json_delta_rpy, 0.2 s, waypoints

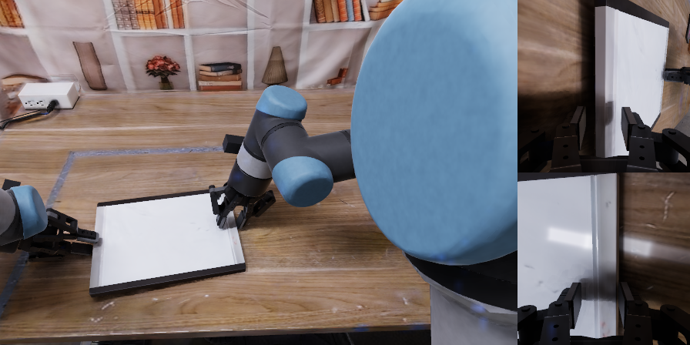R 512 97 30, -5 33 -94, 16 -93 -34, 32. L 464 377 36, 15 -83 -54, 9 -54 84, 32. Camera 28 64 646, 71 -3 -71, -5 -100 0

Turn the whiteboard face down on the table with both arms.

{"left": {"position": {"x": 2.6, "y": -16.9, "z": -1.3}, "rotation": {"roll": -0.8, "pitch": 0.0, "yaw": 0.0}, "grip": 0.37}}
